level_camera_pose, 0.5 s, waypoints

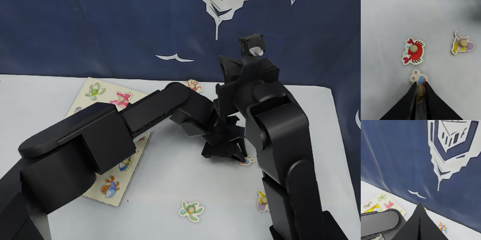R 73 459 359, -38 26 89, 92 0 39, 0. L 144 728 292, 65 70 -29, -37 -3 -93, 11. Camera 747, 0 88 47, 100 0 0
R518615340462526589592500539000 L536682323565570471463497407011

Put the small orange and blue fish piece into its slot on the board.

R517616341461528588591500540000 L502673326570570515516506401000
